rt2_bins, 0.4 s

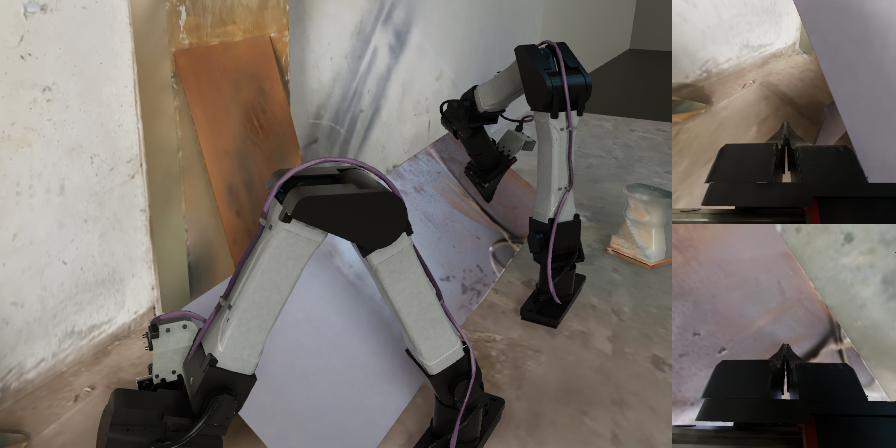R 232 -496 81, -21 -58 -79, -82 54 -18, 0. L 341 411 56, 82 -54 -16, -55 -83 -1, 0. Camera -260 922 631, 50 -78 -39, -84 -54 -1

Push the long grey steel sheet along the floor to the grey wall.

0 134 123 128 128 126 130 255 127 122 128 128 127 127 255
